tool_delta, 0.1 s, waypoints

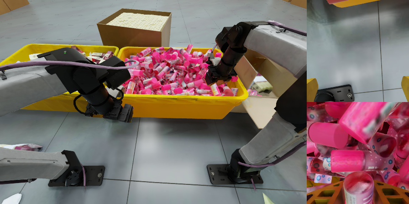R 279 384 432, -3 99 16, 99 1 14, 28. L -147 383 247, 3 99 16, 99 0 -17, 94. Camera 566, 0 77 64, 100 0 0

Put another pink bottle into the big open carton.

R521510421499512501493 L501501499500500500501
